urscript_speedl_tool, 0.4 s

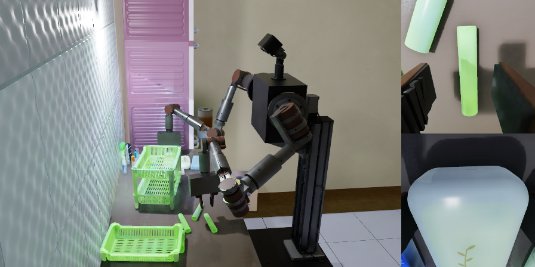R -192 936 2179, 0 99 -15, 100 0 -1, 72. L 26 876 1484, 5 100 -1, 97 -4 26, 40. Camera 958, 0 34 94, 100 0 0

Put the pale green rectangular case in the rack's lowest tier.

speedl(in_tool([0.005, -0.004, 0.004, 0.01, 0.02, 0.00]), a=5) # right
rq_move(150) # right
speedl(in_tool([0.000, 0.000, 0.000, 0.00, 0.00, 0.00]), a=5) # left
rq_move(115) # left
